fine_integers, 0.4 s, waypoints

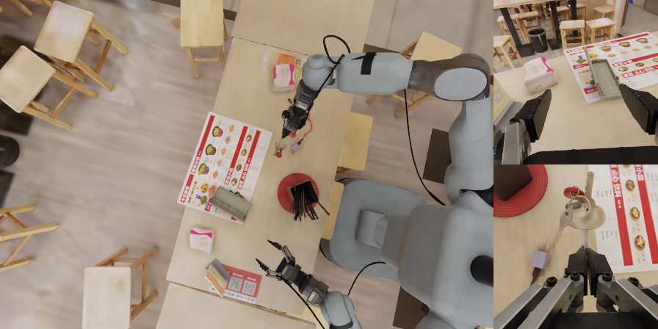R 560 -277 122, 12 53 -84, 99 -13 6, 6. L 533 159 168, 86 -28 -42, -31 -95 0, 73. Camera 649 -46 1142, 2 -8 -100, -97 -26 0
55968,-27660,12189,-20442,-18198,-6561,562,53323,15874,16829,24824,-3943,15786,7343

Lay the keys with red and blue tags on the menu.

68416,-25970,7732,-24036,-12737,-8534,0,53321,15880,16818,24826,-3947,15799,7264
